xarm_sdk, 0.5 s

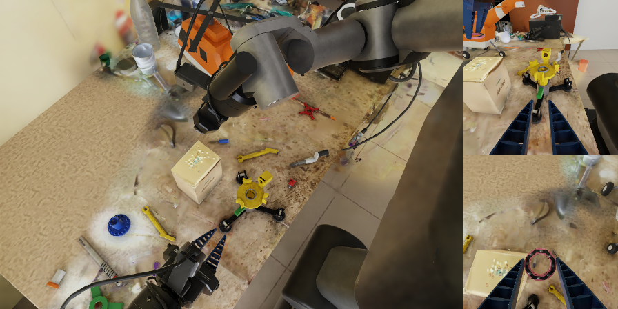R 435 -74 172, 49 5 -87, 12 -99 2, 45. L 260 118 113, 0 -97 -26, -100 0 0, 21. Camera 156 215 733, 27 -40 -88, -82 -57 0
right.set_servo_cartesian([435.5, -74.3, 172.3, 178.8, -29.6, 7.6])
right.set_gripper_position(378)
left.set_servo_cartesian([259.9, 118.4, 112.8, -179.7, -75.1, -90.6])
left.set_gripper_position(175)

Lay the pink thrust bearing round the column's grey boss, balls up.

right.set_servo_cartesian([349.2, -45.8, 180.0, 179.1, -23.5, 47.5])
right.set_gripper_position(0)
left.set_servo_cartesian([259.9, 118.3, 112.9, -179.6, -75.0, -90.6])
left.set_gripper_position(169)
